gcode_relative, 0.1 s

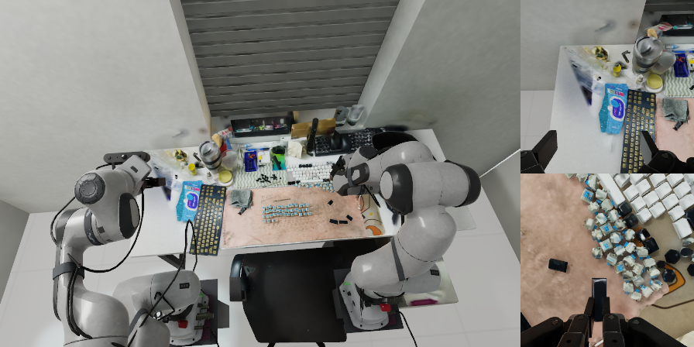R 435 -385 72, 2 0 -100, 81 -59 2, 11. L 349 410 458, 48 1 -88, -1 -100 -1, 88. Camera -110 40 1320, 47 -2 -88, -7 -100 -2

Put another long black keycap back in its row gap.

T1 G91 G1 X20.7 Y2.4 Z-0.8 A-0.1 B0.2 C6.3 S0.3
